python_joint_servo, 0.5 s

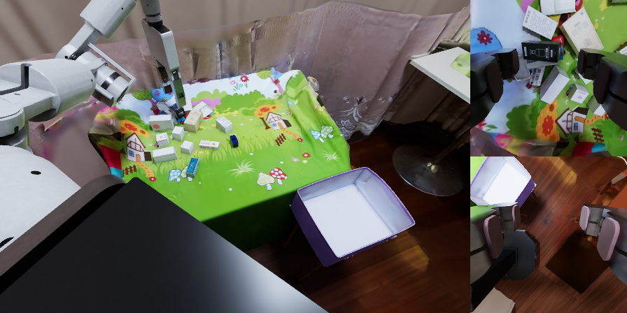R joints 68 48 143 106 127 -82 -132, 381 -405 396, 27 2 -96, 0 -100 -3, 101. L joints -147 -51 115 -73 -49 118 9, 542 681 121, -1 0 -100, -33 -94 1, 102. Torso joints 97. Base. Head 34 53. Camera 51 36 710, 50 35 -79, 57 -82 0
right.servo_j([1.180, 0.846, 2.492, 1.842, 2.208, -1.430, -2.311])
right.gripper.move(0.101)
left.servo_j([-2.564, -0.898, 2.012, -1.271, -0.860, 2.056, 0.152])
left.gripper.move(0.102)
torso.move(0.097)
base.move(0.000, 0.000, 0.000)
head.move(0.600, 0.918)

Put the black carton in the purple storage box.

left.servo_j([-2.531, -0.853, 1.941, -1.194, -0.909, 1.967, 0.263])
base.move(0.000, 0.000, -0.004)
head.move(0.597, 0.917)
